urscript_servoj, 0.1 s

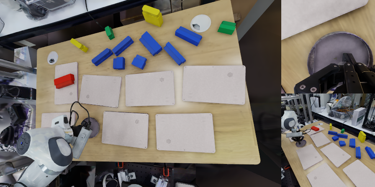R joints 12 9 28 -152 -6 160 -22, 302 287 27, -4 2 -100, -92 38 4, 2. Camera 459 -199 700, 9 28 -95, 7 -96 -28
servoj([0.2161, 0.1559, 0.4968, -2.6558, -0.1033, 2.7913, -0.3894])
rq_move(249)

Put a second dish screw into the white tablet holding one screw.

servoj([0.1708, 0.0463, 0.5696, -2.6040, 0.2432, 2.6311, -0.4618])
rq_move(255)
